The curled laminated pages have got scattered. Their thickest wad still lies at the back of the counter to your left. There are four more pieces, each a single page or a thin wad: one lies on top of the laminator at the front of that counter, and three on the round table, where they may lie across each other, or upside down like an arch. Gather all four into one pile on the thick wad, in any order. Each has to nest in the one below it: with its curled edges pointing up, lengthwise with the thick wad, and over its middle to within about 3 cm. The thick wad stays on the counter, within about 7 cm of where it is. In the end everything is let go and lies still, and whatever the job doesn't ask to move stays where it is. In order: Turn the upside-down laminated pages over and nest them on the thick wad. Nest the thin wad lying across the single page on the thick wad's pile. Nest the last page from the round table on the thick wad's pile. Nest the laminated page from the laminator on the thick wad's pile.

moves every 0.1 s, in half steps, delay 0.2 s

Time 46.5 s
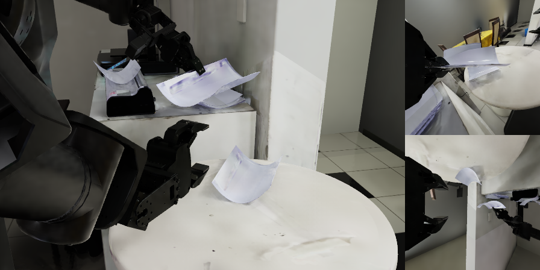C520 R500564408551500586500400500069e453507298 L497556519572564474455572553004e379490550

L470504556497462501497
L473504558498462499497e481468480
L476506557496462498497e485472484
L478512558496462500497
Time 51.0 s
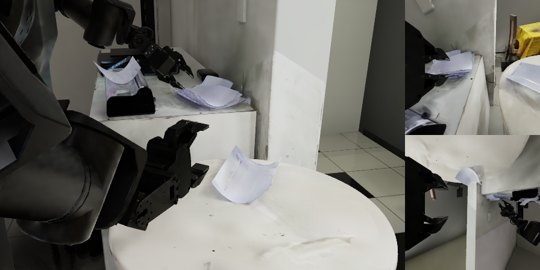C520 R500564408551500586500400500069e453507298 L487568544562567541432572485036e388503553

L519528436497522512500
L521524441498520510500
L520528439498520510500
L519528440498522508512
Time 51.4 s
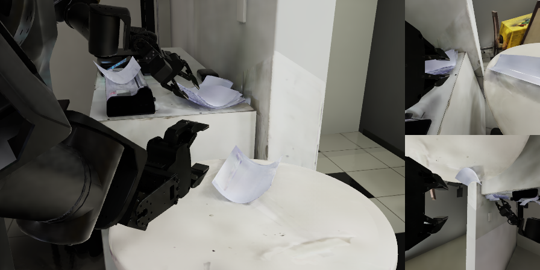C520 R500564408551500586500400500069e453507298 L492573530563572529425566497037e393511554

L520530439498522510512
L519528440499520511508e524552491
L521526439498520508500
L521528441498520510500
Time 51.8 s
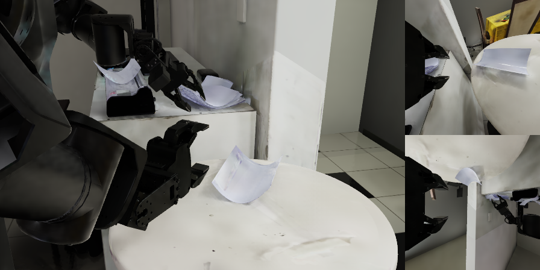C520 R500564408551500586500400500069e453507298 L496578517561577518421560509047e398519553

L522526444498522508500
L524526443498522508500
L522528442500520509500
L525526441499518506500
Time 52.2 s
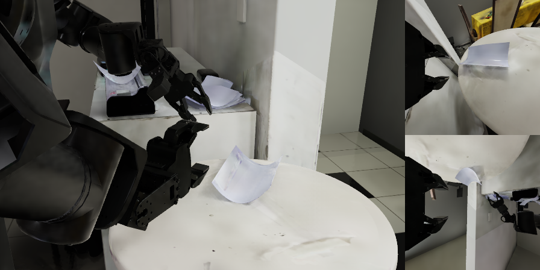C520 R500564408551500586500400500069e453507298 L500584504557582507419555522048e403528550

L524528443498514508500
L525526450500510504500
L525522456499506502500
L518520466
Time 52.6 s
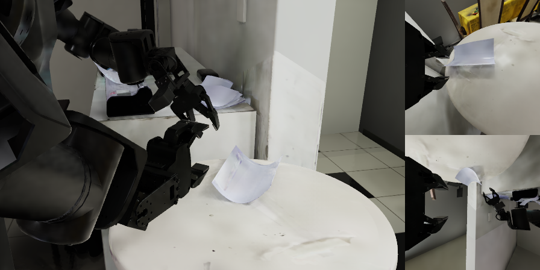C520 R500564408551500586500400500069e453507298 L504590491553585500420550532048e411537547

L516516474
L514516480
L512514484
L510510489
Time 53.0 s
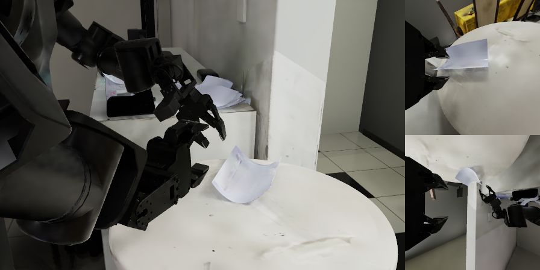C520 R500564408551500586500400500069e453507298 L508594484553585498420550534048e417542542

L509508491500500500500
L508506493
L508506493
L508506493
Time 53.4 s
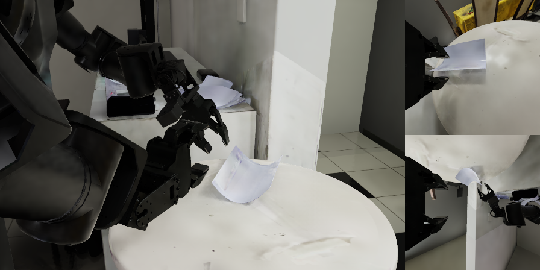C520 R500564408551500586500400500069e453507298 L509596482552585498420550534048e419545540

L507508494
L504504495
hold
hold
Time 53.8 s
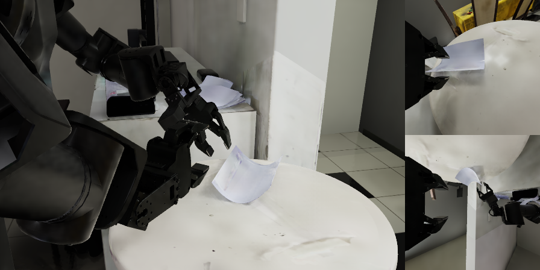C520 R500564408551500586500400500069e453507298 L510597480552585498420550534048e420546539

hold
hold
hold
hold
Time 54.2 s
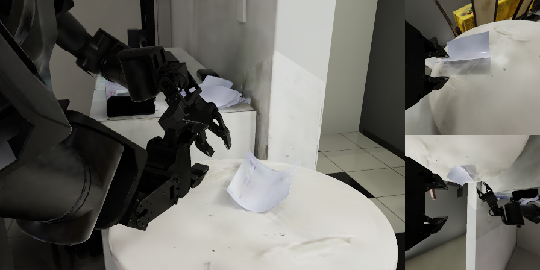C520 R500564408551500586500400500069e453507298 L511597480552585498420550534048e421546539

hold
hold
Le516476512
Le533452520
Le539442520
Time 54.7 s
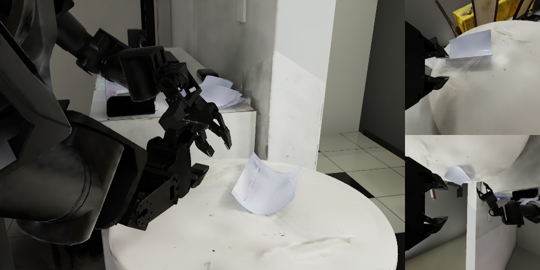C520 R500564408551500586500400500069e453507298 L511598480552585498420550533048e422545539

Le540438518
L501498507e543430516
L502498514
L501500518
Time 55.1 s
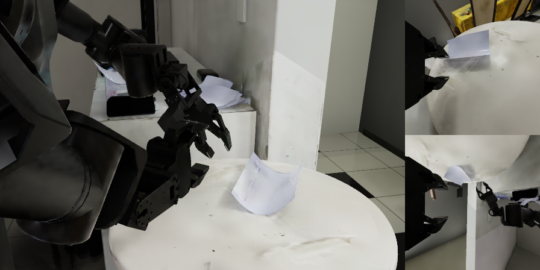C520 R500564408551500586500400500069e453507298 L511598478552585497420550534048e428537542

L496504514
L498504508
L497504505
L498502504
